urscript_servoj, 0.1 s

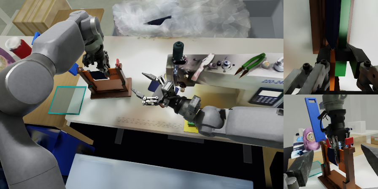R joints -157 -54 92 103 74 36 13, 515 145 248, 48 87 11, 88 -48 0, 77. L joints 123 72 -48 -53 116 -5 -68, 629 315 139, 0 1 -100, 100 8 0, 25. Camera 154 -2 870, 44 18 -88, 8 -98 -16
servoj([-2.7378, -0.9370, 1.6092, 1.7952, 1.2863, 0.6273, 0.2320]) # right
rq_move(32) # right
servoj([2.1530, 1.2625, -0.8304, -0.9203, 2.0200, -0.0951, -1.1805]) # left
rq_move(183) # left

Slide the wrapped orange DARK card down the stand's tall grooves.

servoj([2.1638, 1.2621, -0.8311, -0.9201, 2.0197, -0.0950, -1.1703]) # left
rq_move(255) # left
